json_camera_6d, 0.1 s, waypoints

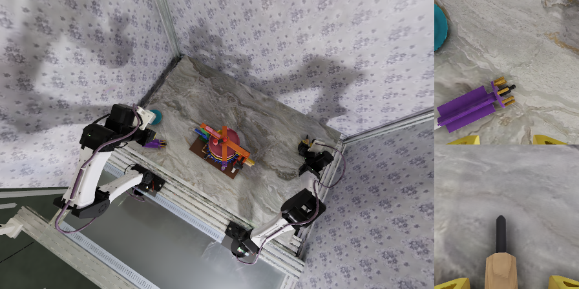R 523 -7 955, 24 -69 68, 96 28 -6, 40. L -297 -54 721, 18 -12 98, 88 46 -11, 26. Camera 942, 0 -23 -97
{"right": {"position": [0.523, -0.007, 0.955], "rotation": [0.146, -0.670, -0.728, 0.959, 0.275, -0.060], "gripper": 0.040}, "left": {"position": [-0.297, -0.054, 0.721], "rotation": [0.435, -0.880, -0.191, 0.881, 0.459, -0.110], "gripper": 0.026}}

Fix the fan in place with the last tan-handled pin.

{"right": {"position": [0.524, -0.006, 0.954], "rotation": [0.142, -0.664, -0.734, 0.960, 0.274, -0.063], "gripper": 0.041}, "left": {"position": [-0.297, -0.054, 0.721], "rotation": [0.436, -0.879, -0.195, 0.881, 0.461, -0.107], "gripper": 0.025}}
